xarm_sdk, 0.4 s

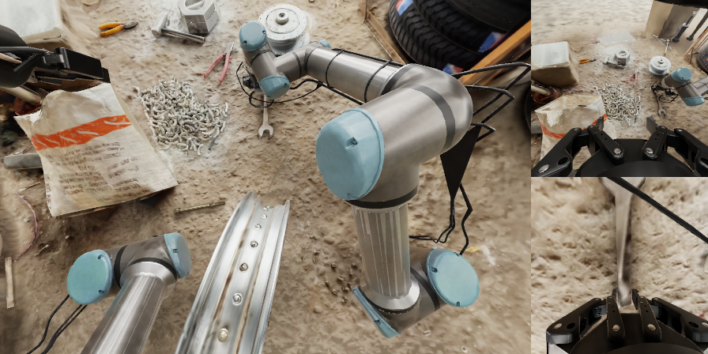R 676 24 12, 25 -4 -97, -4 100 -5, 34. L 372 336 426, 50 -1 -87, 1 -100 1, 88. Camera 91 -7 734, 27 3 -96, 0 -100 -3
right.set_servo_cartesian([675.9, 24.1, 12.2, -176.9, 14.2, -176.7])
right.set_gripper_position(331)
left.set_servo_cartesian([371.9, 336.1, 425.6, 179.0, -29.7, 0.8])
left.set_gripper_position(850)

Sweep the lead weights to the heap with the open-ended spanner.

right.set_servo_cartesian([675.9, 22.2, 10.3, -177.0, 14.3, -176.8])
right.set_gripper_position(54)
